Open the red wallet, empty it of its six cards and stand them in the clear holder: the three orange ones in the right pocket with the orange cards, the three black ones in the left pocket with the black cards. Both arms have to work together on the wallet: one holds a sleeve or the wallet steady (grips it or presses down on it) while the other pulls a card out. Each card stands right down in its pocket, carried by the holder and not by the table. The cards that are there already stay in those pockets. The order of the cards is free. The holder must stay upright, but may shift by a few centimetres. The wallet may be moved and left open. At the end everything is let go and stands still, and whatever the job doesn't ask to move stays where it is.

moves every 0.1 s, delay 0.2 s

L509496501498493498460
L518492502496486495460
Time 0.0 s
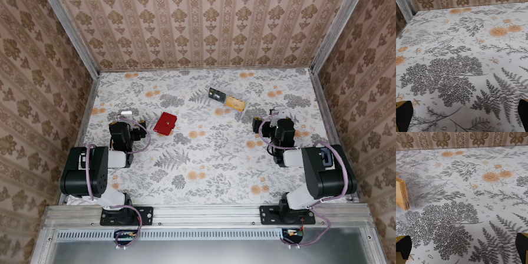C560 R568719392495539592600504503094 L415722391484541590599511512094

L525486504496479493467
L522476507498473492487
L514475505498469492493
L511480500496467492500
L510485496494466493500
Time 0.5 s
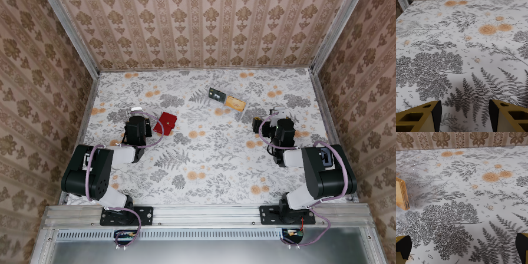C560 R568719392495539592600504503094 L427720393476548585597508523043

L511491494492466493500
L512503491490468495500
L513510488490470496500
L514513486490472498500
L515511487491473498500
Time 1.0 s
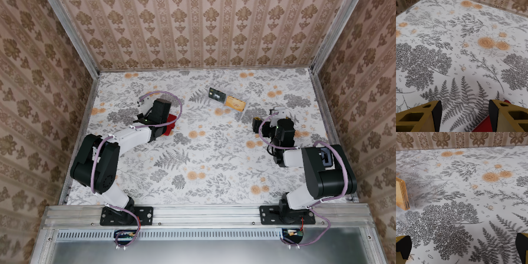C560 R568719392495539592600504503094 L438712398457555571585498553042

L516507488492473498500
L516505487493474499500
L515505486492475500500
L515506484491475501500
L513508484491478502500
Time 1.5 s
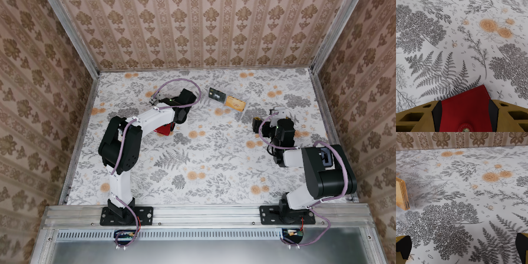C560 R568719392495539592600504503094 L451716400447565554567494574042

L510510482491482502500
L506510480490486503500
L503508482491488503500
L502506485492490504500
L499505485492493505500
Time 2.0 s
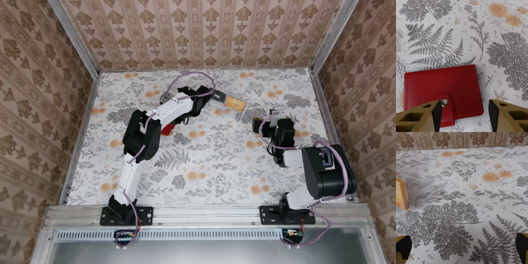C560 R568719392495539592600504503094 L460719401440570539549494587042

L496506485493496505500
L493507485493497506500
L493509487494498506500
L493512488494499506500
L493513488493499506500
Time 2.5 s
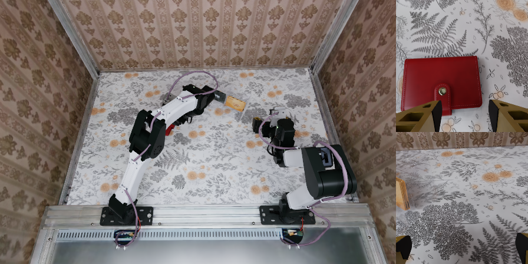C560 R568719392495539592600504503094 L463720400440572534543494590042

L493513488493499506500
L494511490494499506500
L494509490494500506500
L494509490494500506500
L494508490494500506500
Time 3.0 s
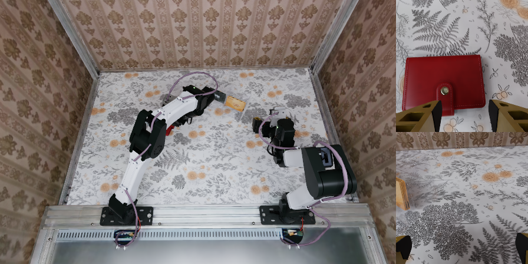C560 R568719392495539592600504503094 L462722399439572533543495590042

L494508490494500506500
L494508490494500506500
L494508490494500506500
L494508490494500506500
L494507490495500506500
L494504491496500505500
L495500494497500503500
L495498497
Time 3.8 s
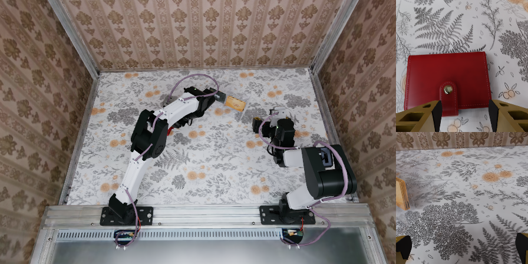C560 R568719392495539592600504503094 L462724398437572531543499590042

L496497497
L496497497
L496497497
L496497497
L496497497
L496497498
L497497498
L497498499
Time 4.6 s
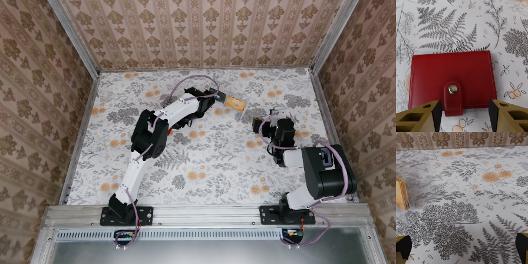C560 R568719392495539592600504503094 L462725397437571530543500590042

L497497499
L497497499
L497497499
L497497499
L497497499
L497498499
L498498500
L497498500
L498498500
L490504499501497503500
L485509499501495504500
L481512499502494505500
L486508501503495504500
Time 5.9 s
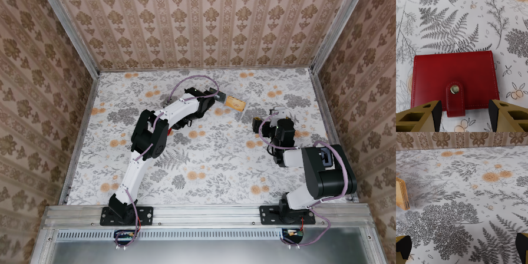C560 R568719392495539592600504503094 L461725396436571529543501590042

L486507504503496503500
L488507508504498502500
L489508508504499501500
L492505509504499501500
L494503511504500500500
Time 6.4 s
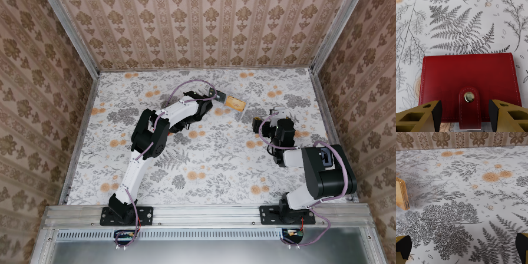C560 R568719392495539592600504503094 L457729394432569525539504592042

L494503511504500500500
L493505511504500501500
L492506510503500501500
L493504510503501501493
L494503509503501501493
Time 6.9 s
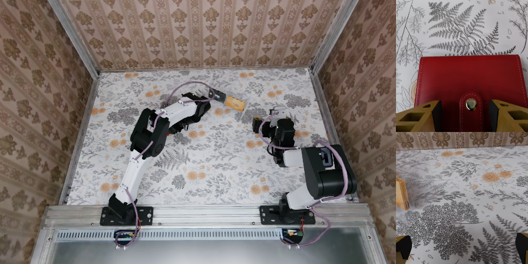C560 R568719392495539592600504503094 L456732395432569525538503593042

L495502507502501501486
L496502506501501500486
L496502505500500500486
L496502504500500500486
L496502504499500500487
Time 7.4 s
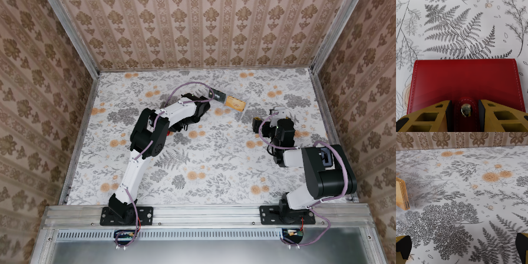C560 R568719392495539592600504503094 L455732396432568528538501592023

L495502504499500500488
L495502504500500500493
L496502504500500500493
L496502504499500500493
L495502504
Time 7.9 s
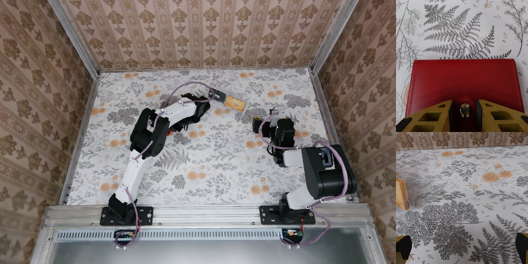C560 R568719392495539592600504503094 L455732396432568528538501592021

L496502504
L496502504
L495502504
L495502504
L496502504
L496502504
L495502503
L496502504
L496502504
L496502504
L496502504
R498498494499493499500 L499491500500504500490
R496496487498486498500 L502480497500508500490
R495493481497481496500 L508479492500513500490
R491489478497476496500 L514478487500518500490
R486490477497473496500 L518477486501521499490
R484495475495472496500 L525477487503523498490
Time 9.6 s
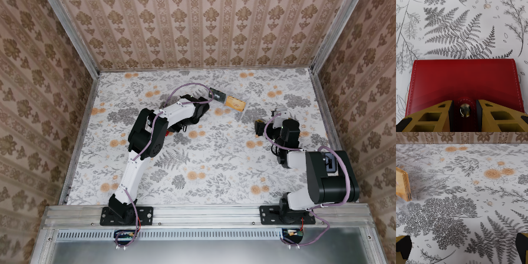C560 R569718389488542590599503512094 L454732395432567530543503590021

R483495475494471496500 L529476491504524496490
R482492475495471496500 L529476494506523495490
R473489478497471496500 L529475495506523494490
R464489479498470496500 L530474495507523494490
R458492478498471496500 L532476494507524493490
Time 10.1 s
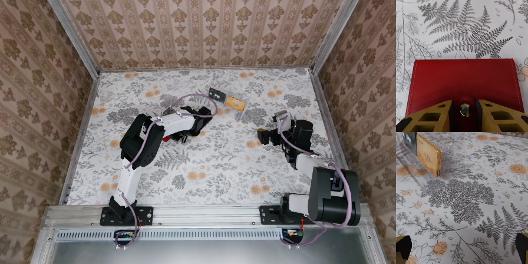C560 R567717380467549581592500538094 L459730386440568542565510576021

R456492478498471497500 L534477493507525493490
R456491477498471497500 L534479492507526493490
R458489478498472497500 L536479492507526492490
R458489478498473497500 L537479492507526491490
R458490477498473498500 L538479493507526491490
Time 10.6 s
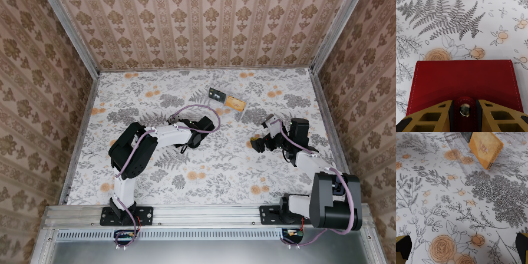C560 R555718373446556564576499565094 L466729379455569556583511554021

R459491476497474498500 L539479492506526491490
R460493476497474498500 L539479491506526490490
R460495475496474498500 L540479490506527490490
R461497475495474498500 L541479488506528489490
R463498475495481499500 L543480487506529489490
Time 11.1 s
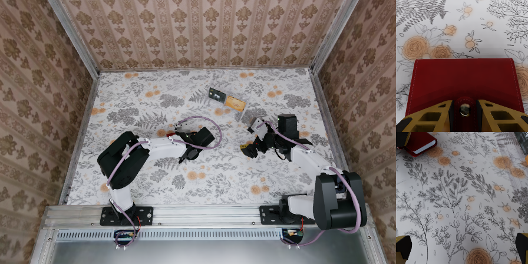C560 R540716366433560544553497585094 L473730372473571565596512527021

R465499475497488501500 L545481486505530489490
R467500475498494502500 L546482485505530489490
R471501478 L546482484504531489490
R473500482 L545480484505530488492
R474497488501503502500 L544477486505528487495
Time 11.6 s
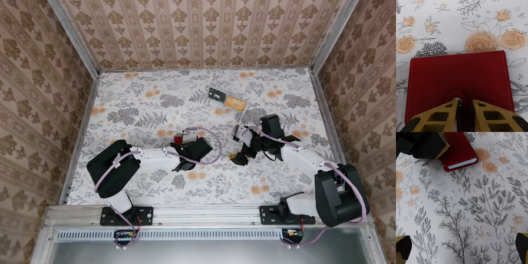C560 R526718356427564525533501594094 L481731364496573568599511494011

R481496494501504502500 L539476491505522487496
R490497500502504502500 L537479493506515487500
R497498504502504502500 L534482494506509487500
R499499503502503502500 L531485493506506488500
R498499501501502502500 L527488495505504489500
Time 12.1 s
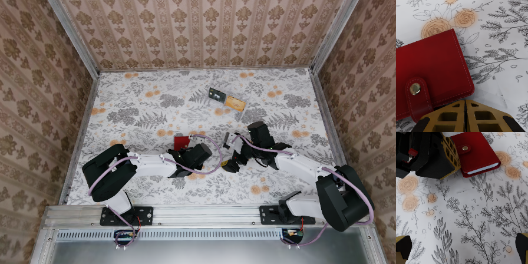C560 R518720351427564524533501594094 L489732358513574565595509470000

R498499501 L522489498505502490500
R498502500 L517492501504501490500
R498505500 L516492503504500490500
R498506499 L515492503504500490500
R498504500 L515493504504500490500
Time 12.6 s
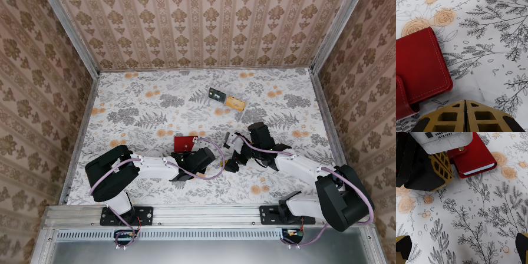C560 R519720352427563526534500594094 L492733356518574565593508465000

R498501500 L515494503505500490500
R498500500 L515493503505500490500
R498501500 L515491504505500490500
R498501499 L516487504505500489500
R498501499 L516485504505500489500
